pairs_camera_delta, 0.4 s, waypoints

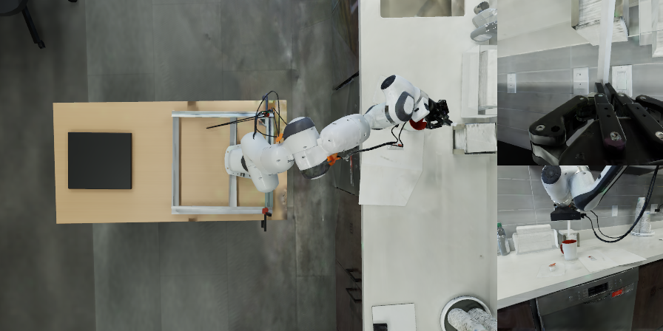R 803 -173 1721, 83 40 39, 45 -89 -3, 8. Camera 2008, 0 3 -100

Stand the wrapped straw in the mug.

position x=-10 y=-6 z=+67 rotation rx=+0.0 ry=-0.2 rz=-0.1 grip=-8
